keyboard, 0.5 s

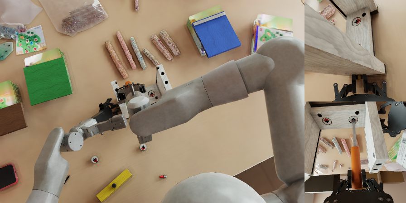R -74 928 321, -19 80 56, -94 1 -33, 20. L -135 1092 296, 51 62 60, 35 49 -80, 13. Camera 1126, 0 96 28, 100 0 0

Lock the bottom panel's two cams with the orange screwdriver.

R> d1 r7 s1 x20 L> x13
